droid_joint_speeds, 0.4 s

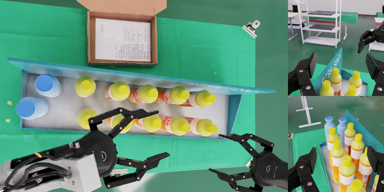R joints 35 -32 -8 70 -38 -80 -12, 343 -128 382, 34 91 -22, 93 -36 -1, 76. L joints -65 45 23 -58 43 85 5, 405 31 452, 22 -97 -2, -97 -22 0, 76. Camera 464 180 889, 2 -26 -96, -3 -96 26

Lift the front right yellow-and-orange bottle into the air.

[-0.25, -0.07, 0.11, -0.23, 0.01, -0.02, -0.31, 0.30, -0.06, 0.02, 0.21, 0.12, -0.14, -0.04, 0.17, 0.30]
